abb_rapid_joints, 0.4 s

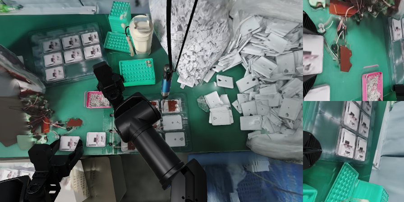R joints -72 -3 83 -41 -77 19 -11, 735 46 28, 76 37 -53, 43 -90 0, 0. L joints -22 50 -41 -127 94 34 72, 451 166 7, 68 -1 -73, -1 -100 0, 71. Camera 413 -138 755, 25 0 -97, 0 -100 0
T_ROB_R: MoveAbsJ [-71.9,-3.4,82.7,-40.7,-77.3,18.8,-11.2], vmax, fine, tool0;
T_ROB_R: g_MoveTo 0.0;
T_ROB_L: MoveAbsJ [-22.2,49.9,-40.9,-127.3,93.8,33.5,71.7], vmax, fine, tool0;
T_ROB_L: g_MoveTo 71.4;

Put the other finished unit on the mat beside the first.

T_ROB_R: MoveAbsJ [-71.8,-3.3,82.7,-40.7,-77.4,18.8,-11.3], vmax, fine, tool0;
T_ROB_R: g_MoveTo 0.2;
T_ROB_L: MoveAbsJ [-22.1,49.7,-40.9,-127.4,93.8,33.6,72.0], vmax, fine, tool0;
T_ROB_L: g_MoveTo 86.4;
